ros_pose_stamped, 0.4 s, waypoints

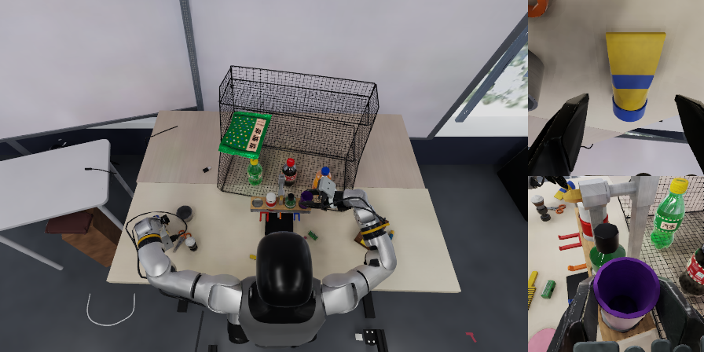R 325 -92 179, 27 86 -44, 95 -30 0, 39. L 284 433 44, 40 25 -88, -53 85 -1, 64. Camera -150 38 1027, 55 1 -83, 0 -100 -1
right_pose: {position: {x: 0.3246, y: -0.0921, z: 0.1794}, orientation: {x: -0.685, y: -0.501, z: -0.426, w: 0.313}}
right_gripper: {position: 0.0390}
left_pose: {position: {x: 0.2843, y: 0.4327, z: 0.0441}, orientation: {x: -0.269, y: 0.931, z: 0.064, w: 0.236}}
left_gripper: {position: 0.0645}

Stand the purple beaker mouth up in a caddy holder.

right_pose: {position: {x: 0.3234, y: -0.0840, z: 0.1538}, orientation: {x: -0.686, y: -0.501, z: -0.422, w: 0.316}}
right_gripper: {position: 0.0000}
left_pose: {position: {x: 0.2842, y: 0.4329, z: 0.0443}, orientation: {x: -0.270, y: 0.931, z: 0.064, w: 0.236}}
left_gripper: {position: 0.0647}
